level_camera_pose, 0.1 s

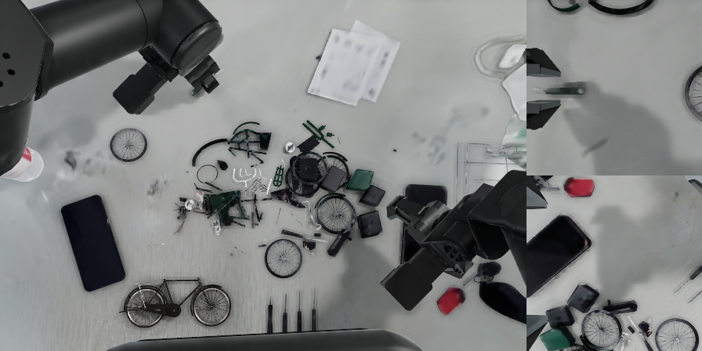R 283 764 59, 0 100 0, -69 0 72, 106. L -77 816 356, 13 98 12, -68 0 74, 27. Camera 854, 4 98 21, 100 -4 0
R571691265500600500431500572106 L481704339513598512432500574027

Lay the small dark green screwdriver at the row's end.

L481704339513598512432500573027
